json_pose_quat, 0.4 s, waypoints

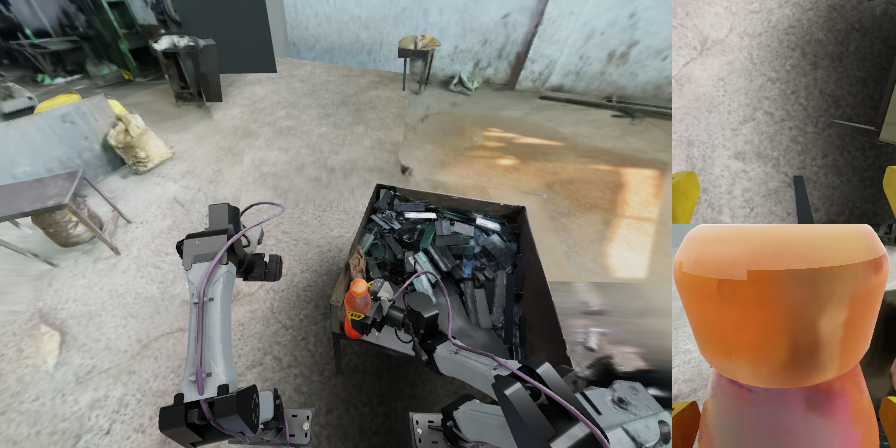R 267 8 166, 49 86 -15, 87 -50 -6, 91. L 273 275 294, 44 1 -90, 2 -100 0, 94. Camera -104 42 845, 70 4 -71, 4 -100 -2
{"right": {"position": [0.267, 0.008, 0.166], "rotation": [0.345, -0.666, -0.364, -0.552], "gripper": 0.091}, "left": {"position": [0.273, 0.275, 0.294], "rotation": [0.002, -0.975, -0.011, -0.224], "gripper": 0.094}}

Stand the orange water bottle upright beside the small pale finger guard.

{"right": {"position": [0.268, 0.008, 0.166], "rotation": [0.345, -0.665, -0.362, -0.555], "gripper": 0.087}}
